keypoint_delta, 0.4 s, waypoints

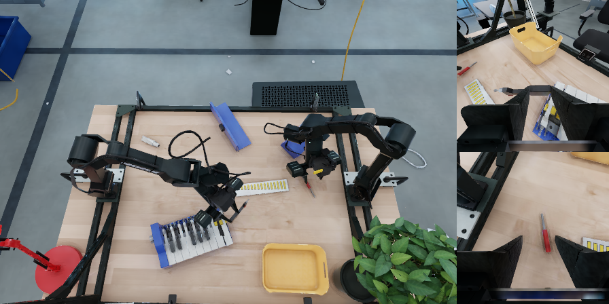R 300 976 340, 15 85 -50, -96 -1 -29, 54. L -2 897 188, 58 65 -49, -65 0 -76, 34. Camera 1013, -1 91 42, 100 2 0

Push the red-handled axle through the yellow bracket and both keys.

R500500500504500501496500499 L460490444564499574514500576
